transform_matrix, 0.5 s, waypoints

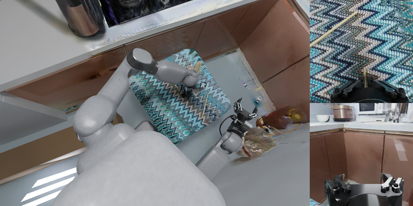R 657 -198 274, 95 14 -27, 15 -99 0, 88. L 506 77 10, -4 -20 -98, -98 20 0, 5. Camera 100 9 1148, 19 19 -96, 71 -71 0
right matrix: 0.266 0.149 0.952 0.657 0.041 -0.989 0.143 -0.198 0.963 0.001 -0.270 0.274; gripper: 0.088
left matrix: -0.191 -0.981 -0.042 0.506 -0.960 0.196 -0.201 0.077 0.206 0.002 -0.979 0.010; gripper: 0.005

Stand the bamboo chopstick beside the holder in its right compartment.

left matrix: -0.126 -0.992 -0.031 0.508 -0.958 0.130 -0.254 0.076 0.256 -0.002 -0.967 0.059; gripper: 0.000
